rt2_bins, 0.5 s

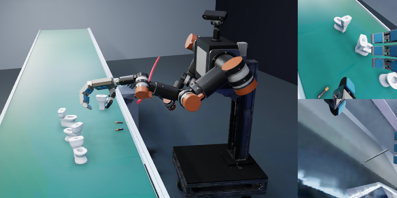R 560 -495 -80, 69 15 -71, -16 99 4, 141, tips -102 -34 149, -164 -200 127, -135 -219 125, -105 -237 123. L 815 369 157, 3 44 -90, 97 20 13, 66, tips -101 58 140, -114 139 143, -85 153 141, -56 165 137. Base. Head 46 40. Camera 754 2142 840, -11 -93 -34, -99 12 0

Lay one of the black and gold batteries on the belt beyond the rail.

0 128 128 128 128 128 128 1 128 128 128 128 128 128 128 128 128 128 128 128 78 122 86 76 119 146 146 128 128 128 130 124 127 131 124 127 130 124 127 128 128 128 128 128
